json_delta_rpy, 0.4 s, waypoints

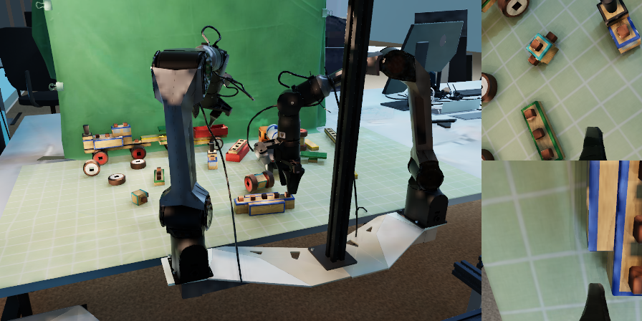R 158 -4 67, -4 -2 -100, 99 -13 -3, 52. L 375 161 210, 59 -3 -81, -55 -74 -38, 43. Camera -689 424 499, 88 -31 -36, -33 -94 0

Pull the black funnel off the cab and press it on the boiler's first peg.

{"right": {"position": {"x": 2.0, "y": 2.5, "z": 3.7}, "rotation": {"roll": 0.9, "pitch": -0.9, "yaw": 0.5}}, "left": {"position": {"x": 55.2, "y": -28.5, "z": -27.5}, "rotation": {"roll": -9.7, "pitch": 3.6, "yaw": 8.7}, "grip": 0.43}}
